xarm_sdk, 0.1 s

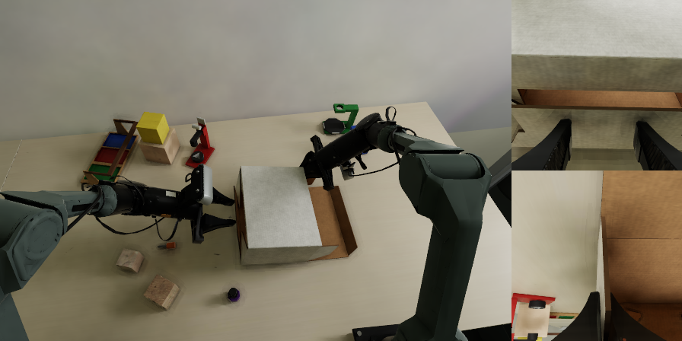R 427 -188 72, 0 70 -72, -100 -1 -1, 3. L 322 0 98, 2 -87 -50, -100 -2 -2, 47. Camera 4 -34 723, 57 -5 -82, -9 -100 0
right.set_servo_cartesian([426.9, -187.5, 71.8, -179.4, 44.1, -89.2])
right.set_gripper_position(21)
left.set_servo_cartesian([322.0, 0.4, 97.7, -177.9, -59.9, -90.9])
left.set_gripper_position(399)

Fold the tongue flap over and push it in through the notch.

right.set_servo_cartesian([426.8, -187.6, 71.7, -179.4, 44.1, -89.2])
right.set_gripper_position(0)
left.set_servo_cartesian([322.6, -17.2, 92.0, -177.9, -60.2, -91.1])
left.set_gripper_position(385)
